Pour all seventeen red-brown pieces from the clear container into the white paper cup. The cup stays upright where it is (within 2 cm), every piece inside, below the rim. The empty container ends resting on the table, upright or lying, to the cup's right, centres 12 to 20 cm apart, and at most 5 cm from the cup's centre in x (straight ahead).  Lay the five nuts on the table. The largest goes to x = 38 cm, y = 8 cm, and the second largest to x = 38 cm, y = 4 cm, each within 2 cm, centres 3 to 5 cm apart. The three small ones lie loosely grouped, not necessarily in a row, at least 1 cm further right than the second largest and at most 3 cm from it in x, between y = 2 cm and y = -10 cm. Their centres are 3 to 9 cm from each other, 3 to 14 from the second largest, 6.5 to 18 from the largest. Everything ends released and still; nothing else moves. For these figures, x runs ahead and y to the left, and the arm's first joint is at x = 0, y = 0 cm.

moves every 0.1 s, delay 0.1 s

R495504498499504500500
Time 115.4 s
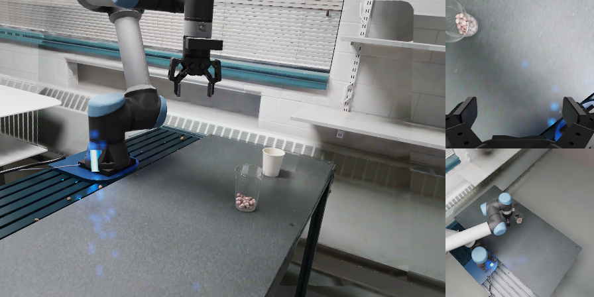C520 R485554494501600501406501466085

R489508497498509500500
R476517493496520500487
R467524491495528500487
R455533488493538500476
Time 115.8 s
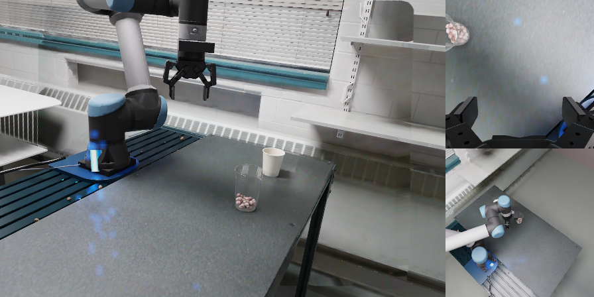C520 R478559492501600496401500486072

R449537487492543501487
R444540485491546502478
R445539485491546503489
R445540486492546504481
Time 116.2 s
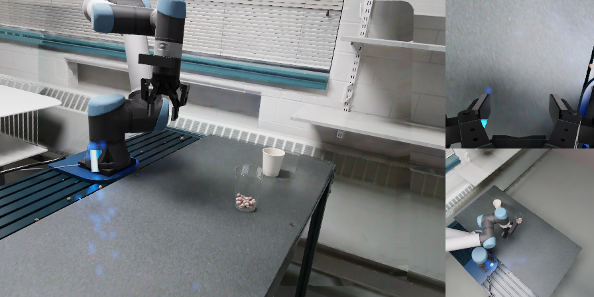C520 R459573487494599486408500540049

R445540487493546505491
R444540486494546506486
R444539487495546507493
R445539487496546508489
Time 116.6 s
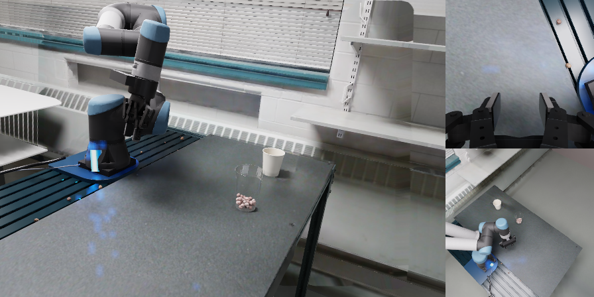C520 R442585482480597485440500580037

R445540488497546509495
R445540488499546509492
R445541489500546509500
R449541490501542508495
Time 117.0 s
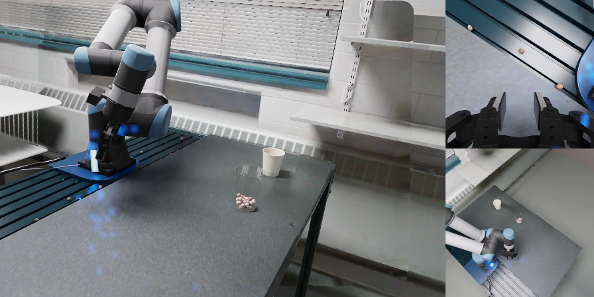C520 R422599477464593498494500600028

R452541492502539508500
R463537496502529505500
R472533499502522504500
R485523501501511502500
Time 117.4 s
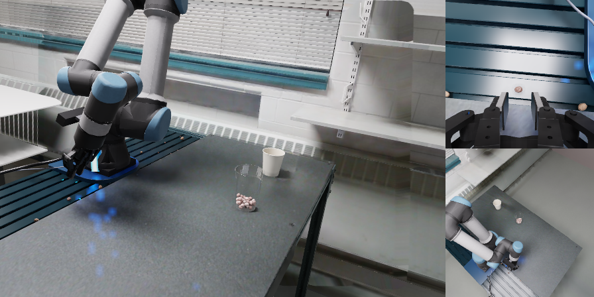C520 R405614473460590517541501591025

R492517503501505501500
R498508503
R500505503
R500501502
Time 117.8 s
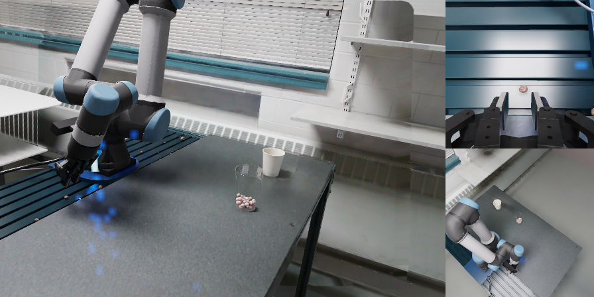C520 R403617473460589519545501590025

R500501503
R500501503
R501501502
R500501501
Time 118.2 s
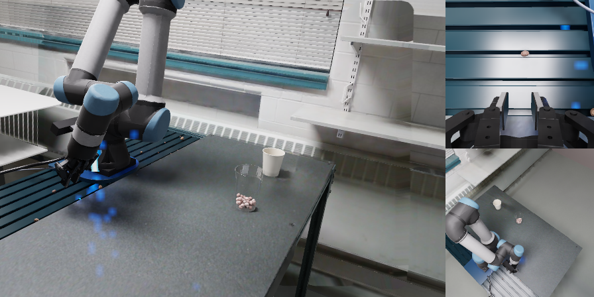C520 R403618474460589519545501589025

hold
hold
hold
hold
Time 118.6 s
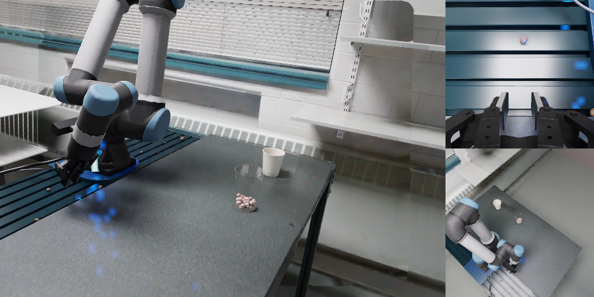C520 R403618474460589520545500589025

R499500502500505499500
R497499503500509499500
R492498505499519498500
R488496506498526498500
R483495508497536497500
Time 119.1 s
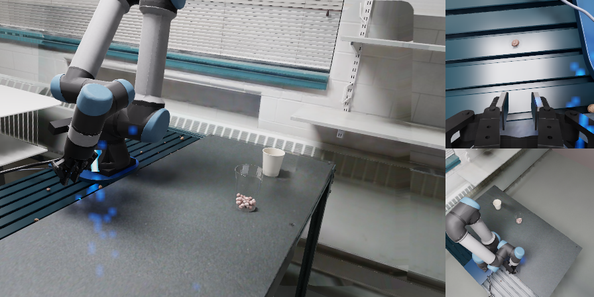C520 R401618476465590525558500582025

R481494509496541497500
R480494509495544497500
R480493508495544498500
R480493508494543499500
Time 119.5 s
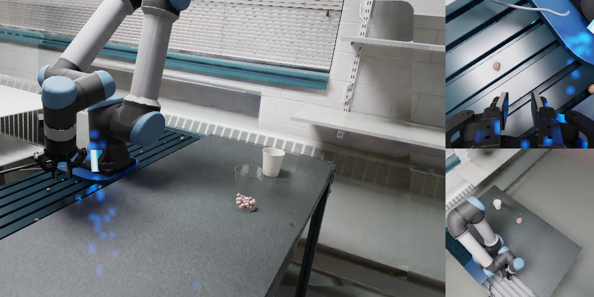C520 R394616480487593535593500536025

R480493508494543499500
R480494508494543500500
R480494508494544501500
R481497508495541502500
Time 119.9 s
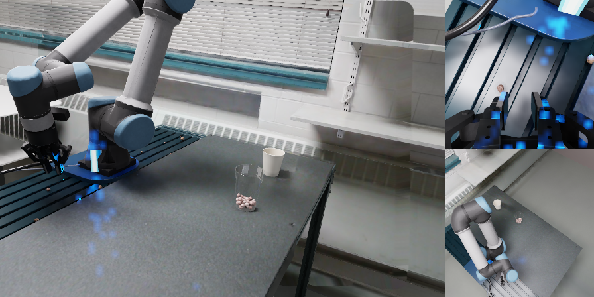C520 R388614483504595531599500489025

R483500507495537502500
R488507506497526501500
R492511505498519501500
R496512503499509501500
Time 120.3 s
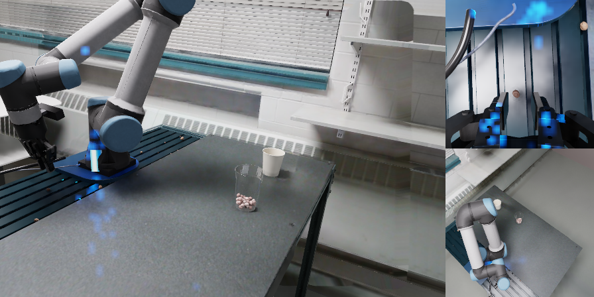C520 R382615485513596523586500449025

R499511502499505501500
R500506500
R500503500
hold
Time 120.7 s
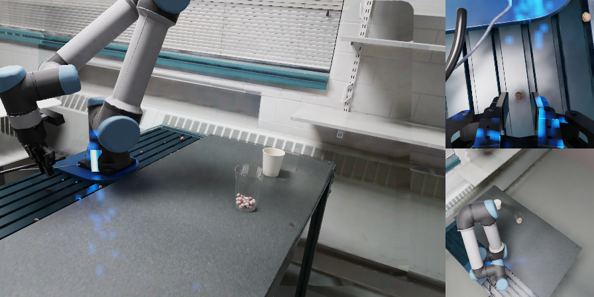C520 R381618486514597521583500444025

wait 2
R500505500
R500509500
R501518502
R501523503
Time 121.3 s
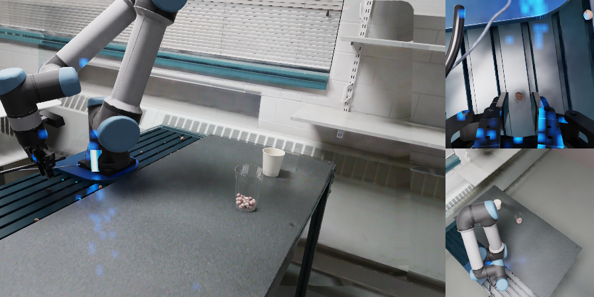C520 R381621486514597521583500444025

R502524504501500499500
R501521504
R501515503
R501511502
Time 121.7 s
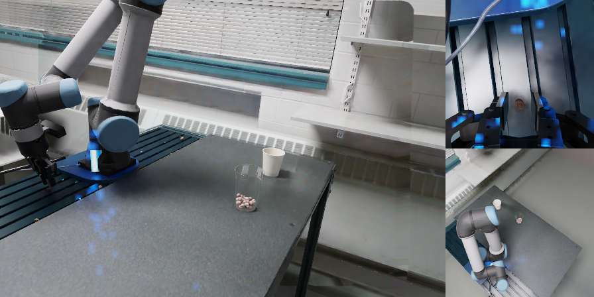C520 R382629487515597522583500444025

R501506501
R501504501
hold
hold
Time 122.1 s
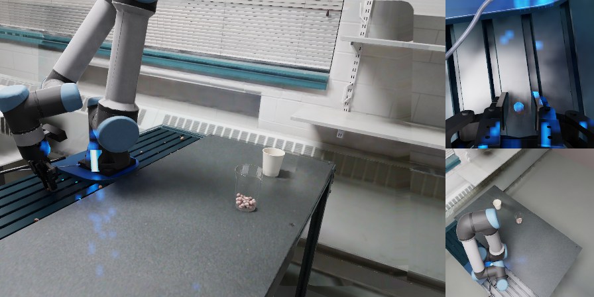C520 R382630487515597522583500444025

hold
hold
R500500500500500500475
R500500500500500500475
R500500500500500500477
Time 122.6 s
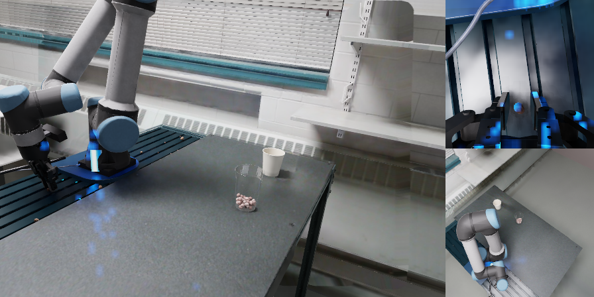C520 R382630488515597522583500444016

R500498500500500500490
R500499500500500500490
R499498500500500500490
hold
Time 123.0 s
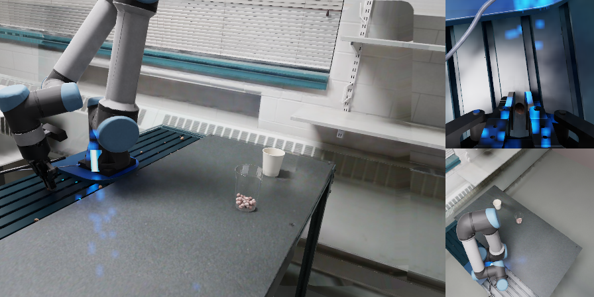C520 R382630488515596522583500444010

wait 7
R500495499
R499491499
R503483497499499500490
R507479496
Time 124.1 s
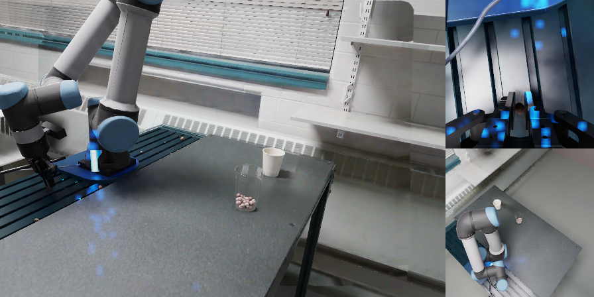C520 R382628487515596522583500444010

R523478494498496501490
R535481493497493502490
R555490492496490503490
R565496491496488502490
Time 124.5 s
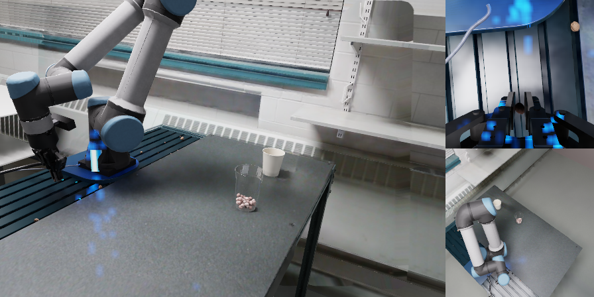C520 R391621485512597520586500449010

R573501492496487502490
R574501492495487502490
R575502493495487502490
R575502492495487501490
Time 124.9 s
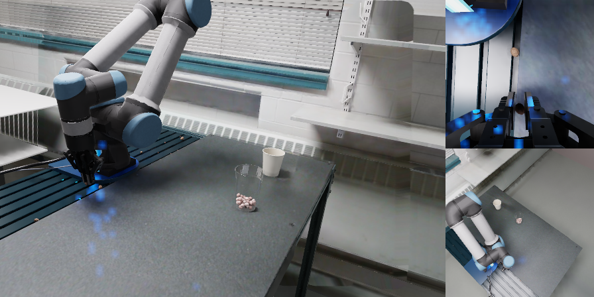C520 R416620482506599516593500463010

R574502493495487501490
R574502492495487501490
R574502493495487501490
R574501492495487500490
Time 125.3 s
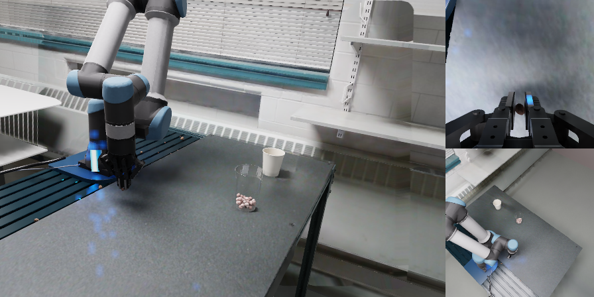C520 R443620479502599510598500480010

R574501493495487500490
R574501492495487500490
R567505494496488500490
R561509494496490500490
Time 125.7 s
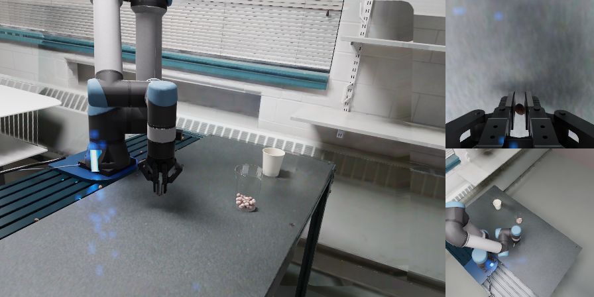C520 R473621475500600503600500498010

R543515496497493500490
R530519498498495500490
R513519500
R506517500
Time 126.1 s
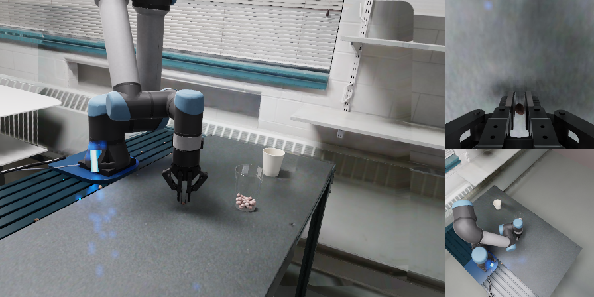C520 R485627474500600500600500506010

R501511501
R500507501
R500503502
R500502502
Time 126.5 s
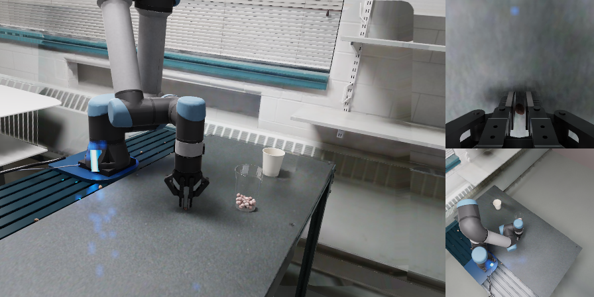C520 R485629474500600500600500506010

R500502502
R500502502
R500502502
R500501501
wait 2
R500500501500500500514
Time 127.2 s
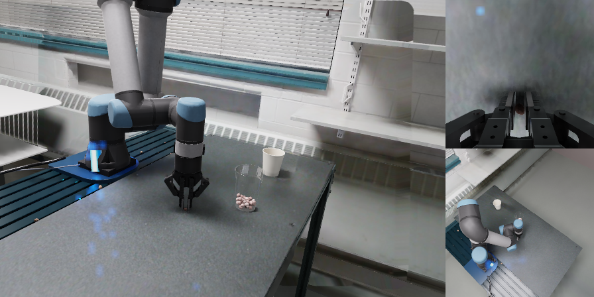C520 R485630474500600500600500506010

R499500501500500500514
R499500501500500500514
R500500500500500500505
hold
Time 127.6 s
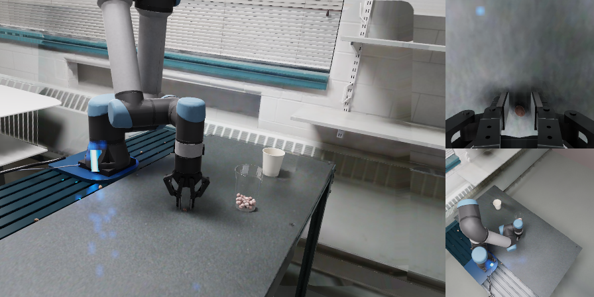C520 R485630474500600500600500506024

hold
R500495499
R500490499
R496480500502498500500
R492474502503496500500
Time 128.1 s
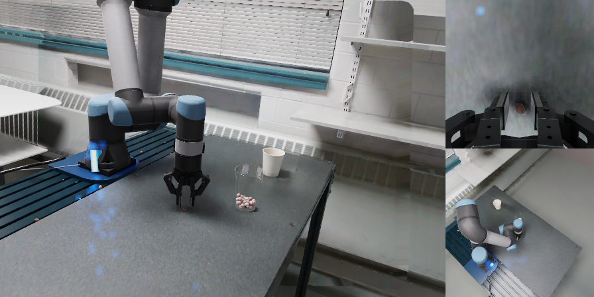C520 R485627475500600501600500506024

R477472506508488501500
R465475510512483502500
R448482514518474504500
R439488517521471506500
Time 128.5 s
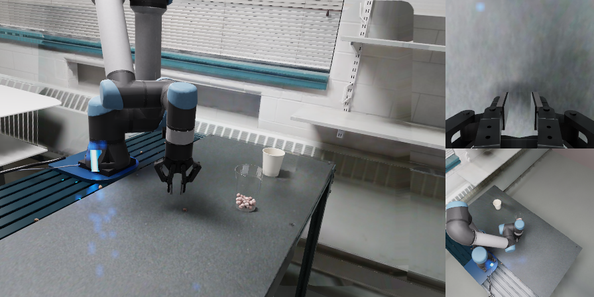C520 R473618478496599515597501525024

R432492519522467509500
R431492519522467511500
R430492519520467514500
R430492518519467516500
